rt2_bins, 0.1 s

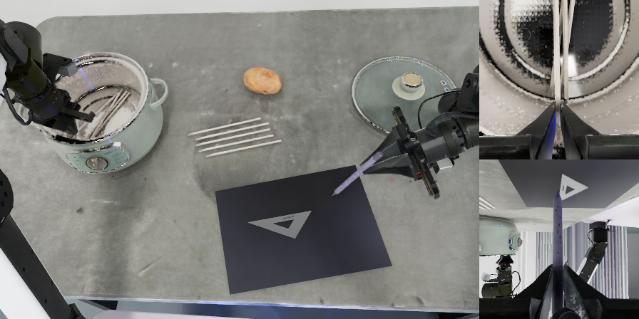R 318 -151 138, -22 88 -42, -97 -24 1, 9. L 396 413 108, 6 -3 -100, -27 -96 1, 4. Camera -3 6 720, 49 9 -87, 7 -100 -7

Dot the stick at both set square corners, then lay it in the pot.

0 128 128 128 128 128 128 255 128 128 126 128 130 128 255
